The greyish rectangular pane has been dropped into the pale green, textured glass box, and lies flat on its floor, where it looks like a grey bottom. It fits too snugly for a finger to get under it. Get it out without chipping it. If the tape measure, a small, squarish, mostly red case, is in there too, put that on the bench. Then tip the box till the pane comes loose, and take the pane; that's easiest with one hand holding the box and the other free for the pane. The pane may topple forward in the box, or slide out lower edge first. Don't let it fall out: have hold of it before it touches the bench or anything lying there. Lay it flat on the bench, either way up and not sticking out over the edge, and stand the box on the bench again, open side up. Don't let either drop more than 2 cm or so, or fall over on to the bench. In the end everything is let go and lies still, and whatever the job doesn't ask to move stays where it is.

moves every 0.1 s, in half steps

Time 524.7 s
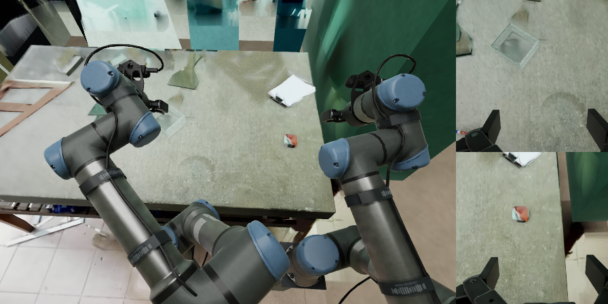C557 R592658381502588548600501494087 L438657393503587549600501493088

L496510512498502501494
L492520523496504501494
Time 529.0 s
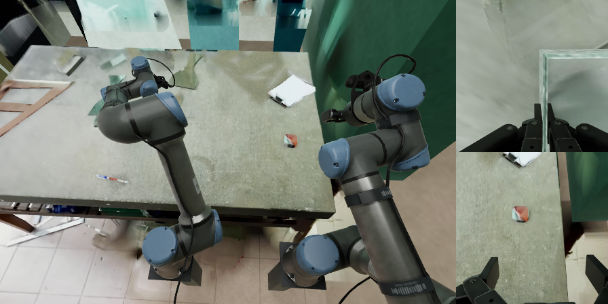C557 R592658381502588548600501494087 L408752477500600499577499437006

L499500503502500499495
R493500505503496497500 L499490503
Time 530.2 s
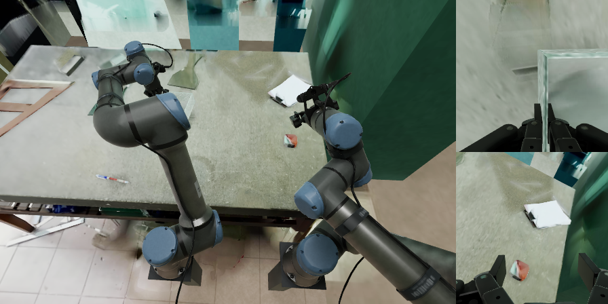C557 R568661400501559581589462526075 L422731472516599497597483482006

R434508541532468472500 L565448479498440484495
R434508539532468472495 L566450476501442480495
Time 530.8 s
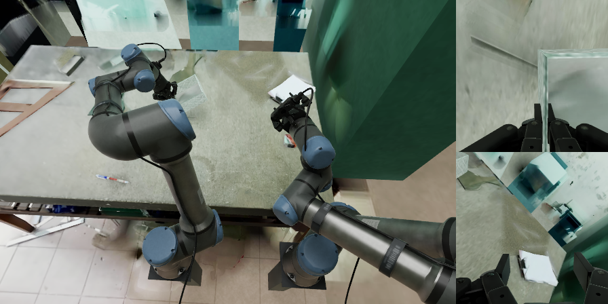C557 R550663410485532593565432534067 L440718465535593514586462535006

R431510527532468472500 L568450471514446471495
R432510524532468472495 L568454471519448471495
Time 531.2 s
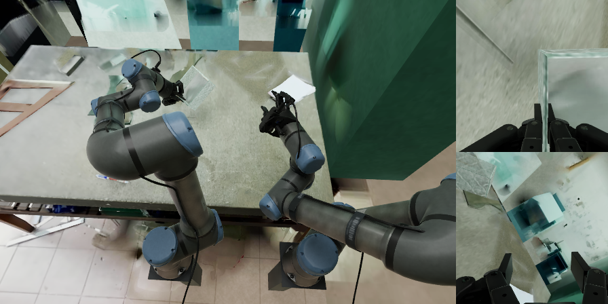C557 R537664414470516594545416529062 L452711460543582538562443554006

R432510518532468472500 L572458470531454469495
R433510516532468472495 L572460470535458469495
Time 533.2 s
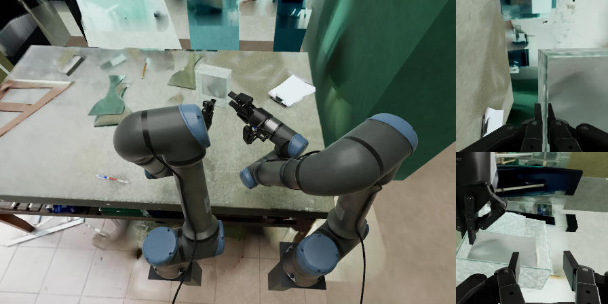C557 R504668420427495569496401489047 L487699446531510594503401510006

R458498536 L501500502507500497495
R449496546 L500506500507500497495
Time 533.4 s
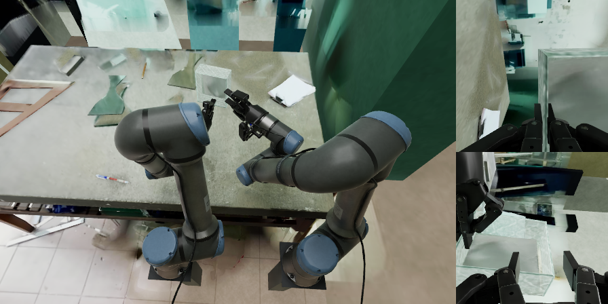C557 R499668424427495569496401489047 L487698446531507595502400506006

R447498546 L503506501507500497495
R454498542 L503506501509500496495
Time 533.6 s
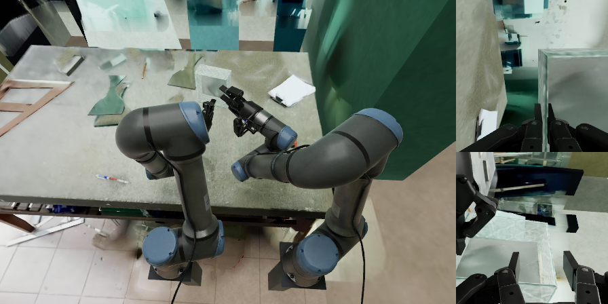C557 R495667429427495569497401489047 L487698446531504595501400504006

R460498535 L501506502509500496495
R474498521 L500506500507500497495
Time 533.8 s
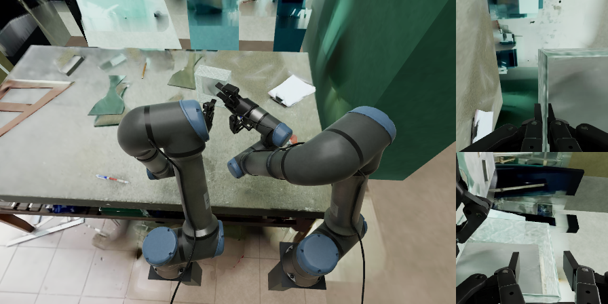C557 R491667432427495569496401489047 L488699446531500595500400500006

R482500514 L501506502507500497495
R493502505 L501506502509500496495
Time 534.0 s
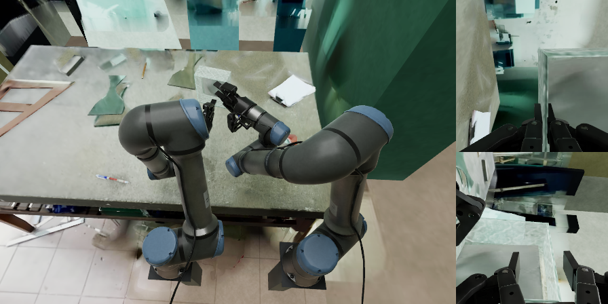C557 R490667433427495569496401489047 L488699447531498595499400498006

R496500501 L501506502511500496495
L500506500511500496495
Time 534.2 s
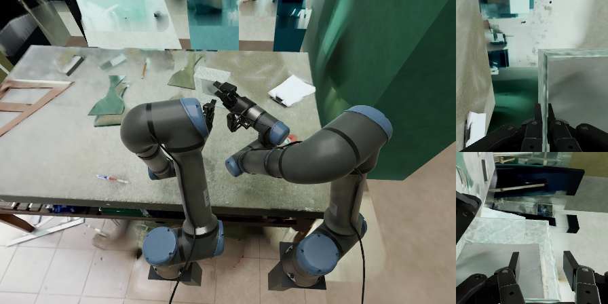C557 R490667433427495569496401489047 L488699447531493595498400494006

L500506500509500496495
L498506501507500497495
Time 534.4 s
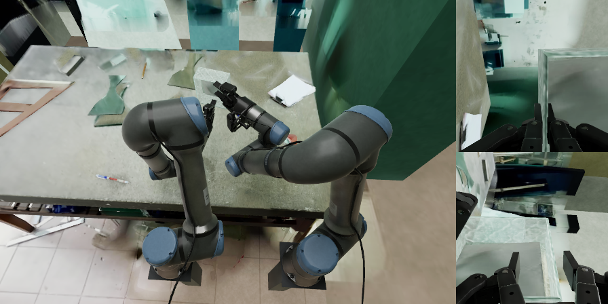C557 R490667433427495569496401490047 L488699447531491595497400491006

L499506503507500497495
L501504502506500498495
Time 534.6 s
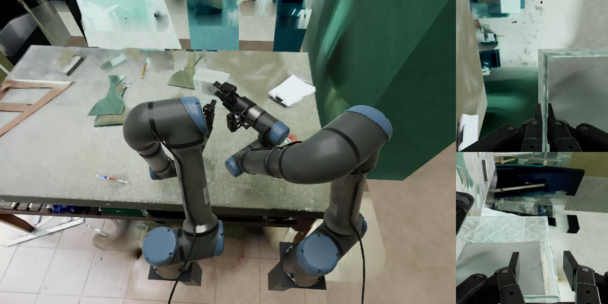C557 R490667433427495569496401489047 L488699447531487594496401488006

L500506500
L500504500
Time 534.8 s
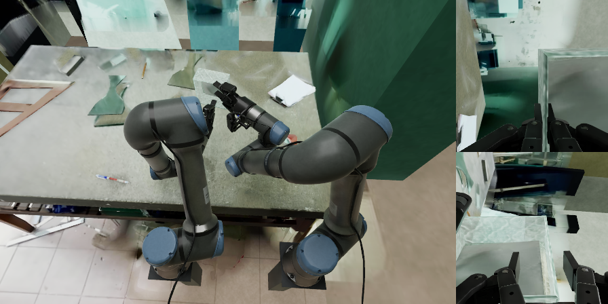C557 R490667433427495569496401489047 L488699447531487594496401487006

L498504501
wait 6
L500500500502500499495
R499498498 L500498500
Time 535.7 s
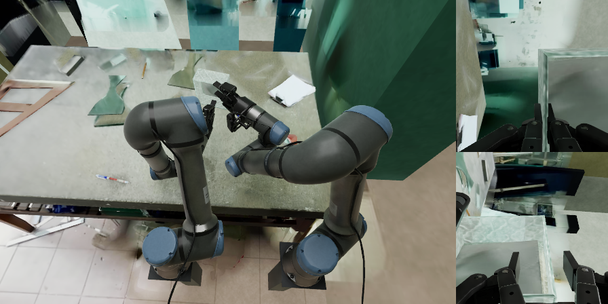C557 R490667433427495569496401489047 L488700447531486594495401487006

R499496496504500499500 L500492500506500498495
R498494494506500498500 L500488500506500498495
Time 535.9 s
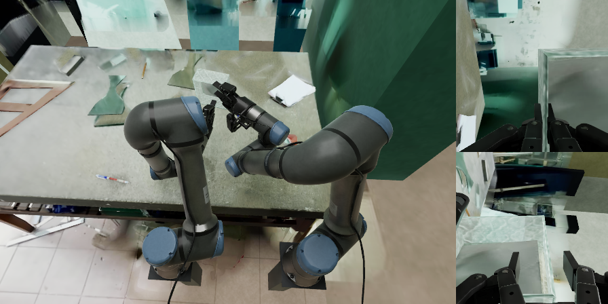C557 R490667432427495569496401488047 L488699447531485594495401486006

R497490493509500496500 L500484500509500496495
R497490493507500497500 L500486500507500497495
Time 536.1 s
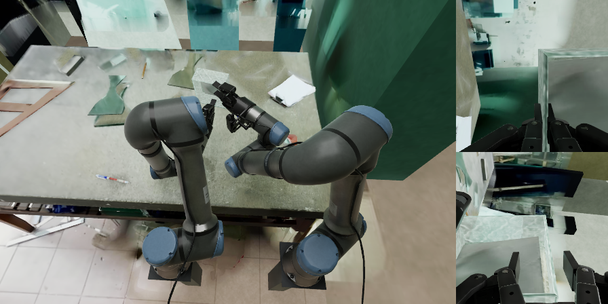C557 R489666432427494568495401486047 L488698447531483594494402484006

R498488490510500498500 L501484502509500496495
R498488490508500499500 L501484502510500498495
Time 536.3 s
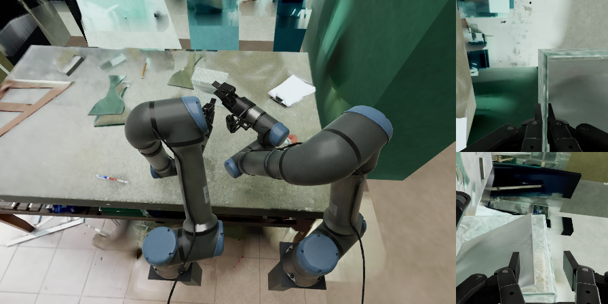C557 R489665431427492568494402483047 L488697447531480593493402481006

R497490493508500499500 L503484501510500498495
R498492494506500498500 L500486500507498497495
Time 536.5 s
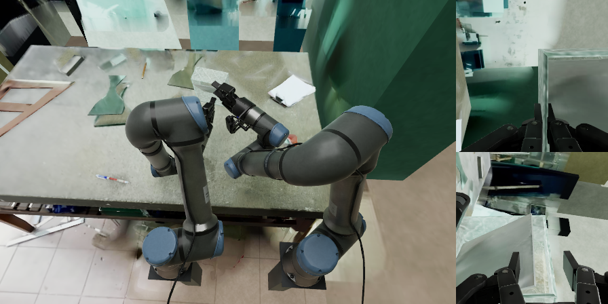C557 R489664430427491568494402481047 L488695447530477592492403478006

R499494496 L502490499
R499496496504500499500 L500494500
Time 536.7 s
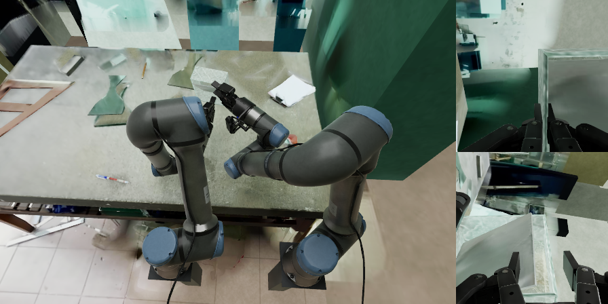C557 R489663430427491568493402480047 L488695447530476592492403477006

hold
hold
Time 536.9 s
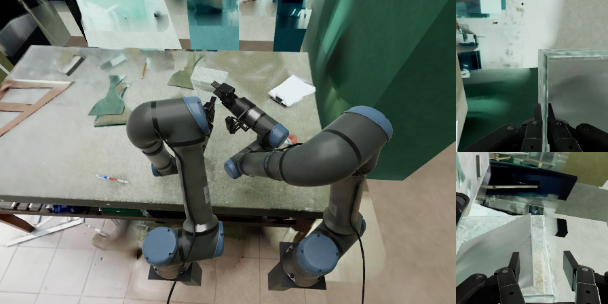C557 R489663429427490568493403479047 L488695447530476592492403477006

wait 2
R499502498
R499502498498500501500 L500498500499500503495
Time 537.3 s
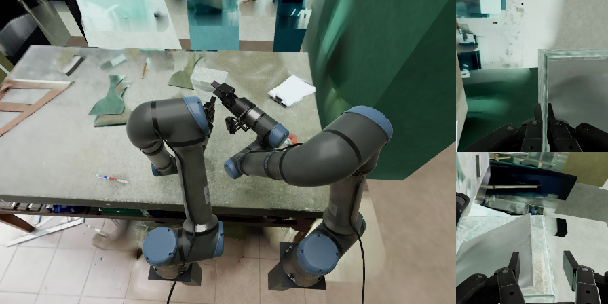C557 R489663429427490568493403479047 L488694447530476592492403477006

R498506494491500504500 L500496500494500502495
R498510494484500504500 L499498498491500504495
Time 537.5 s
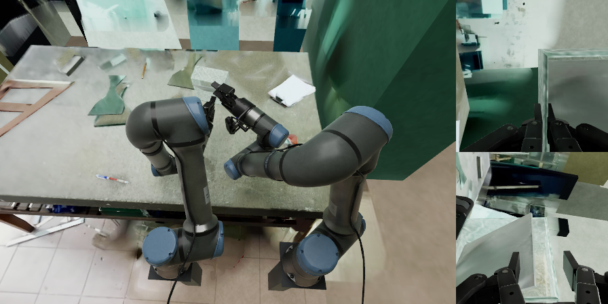C557 R489664429427491568494402480047 L488694447530477593492403478006

R497514493473500508493 L499498498486500503495
R499516496464500512493 L499498498485502506495
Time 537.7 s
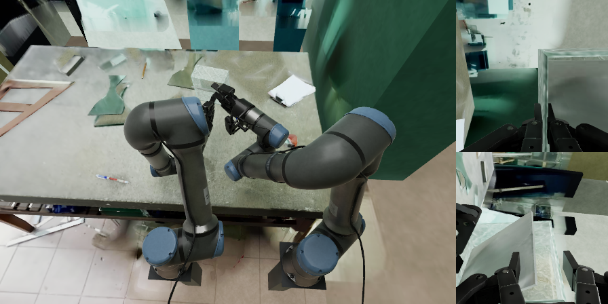C557 R488665428427496569497400491044 L488694447530482594494402483006

R500520500447500519484 L501496497485502506495
R501524504437500520490 L499496498485500506495
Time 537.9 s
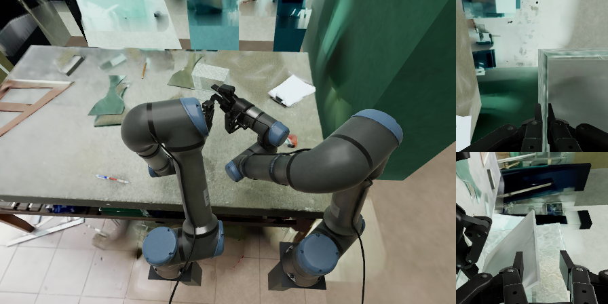C557 R488668429427504569503400508035 L488694447531487594495401488006

R503528507432500523481 L500498500485500506495
R506530509434500524490 L500498500485500506495
